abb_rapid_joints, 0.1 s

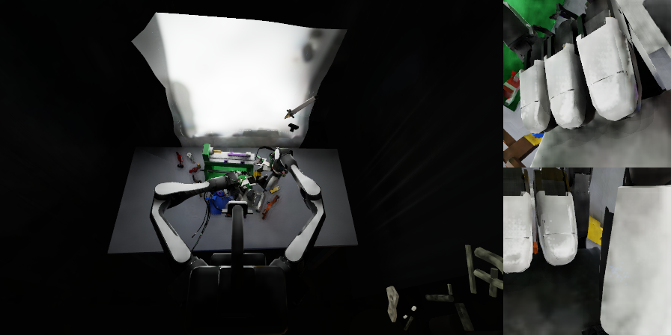R joints -21 -90 117 -155 88 -96, 513 -97 63, 66 26 -70, 74 -5 68, 20, tips 40 97 68, 43 50 73, 26 76 4, 40 74 -8, 53 73 -26. L joints 16 -92 71 15 70 -160, 481 13 87, 91 26 -32, -33 2 -94, 29, tips 36 -101 71, 36 -46 73, 20 -73 12, 33 -72 -2, 47 -71 -16. Camera -172 -18 1301, 51 -3 -86, -1 -100 2
T_ROB_R: MoveAbsJ [-20.7,-90.0,116.8,-154.9,88.3,-95.6], vmax, fine, tool0;
T_ROB_R: g_MoveTo 20.2;
T_ROB_R: Set_thumb [39.6,97.1,67.8];
T_ROB_R: Set_index [42.7,50.4,72.9];
T_ROB_R: Set_middle [26.0,75.7,4.2];
T_ROB_R: Set_ring [39.7,73.7,-8.3];
T_ROB_R: Set_little [53.0,73.2,-26.0];
T_ROB_L: MoveAbsJ [16.3,-92.2,70.9,15.0,69.5,-160.3], vmax, fine, tool0;
T_ROB_L: g_MoveTo 28.8;
T_ROB_L: Set_thumb [36.4,-100.7,70.7];
T_ROB_L: Set_index [35.9,-45.7,72.6];
T_ROB_L: Set_middle [19.9,-72.7,11.9];
T_ROB_L: Set_ring [33.3,-71.8,-2.0];
T_ROB_L: Set_little [47.3,-71.2,-15.5];

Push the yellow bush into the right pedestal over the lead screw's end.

T_ROB_R: MoveAbsJ [-20.8,-89.4,116.3,-154.3,88.2,-96.0], vmax, fine, tool0;
T_ROB_R: g_MoveTo 0.0;
T_ROB_R: Set_thumb [39.8,97.3,67.7];
T_ROB_R: Set_index [42.7,50.3,72.9];
T_ROB_L: MoveAbsJ [16.9,-93.3,75.6,14.5,67.9,-157.6], vmax, fine, tool0;
T_ROB_L: g_MoveTo 35.2;
T_ROB_L: Set_thumb [36.4,-100.0,70.5];
T_ROB_L: Set_index [35.9,-46.6,72.3];
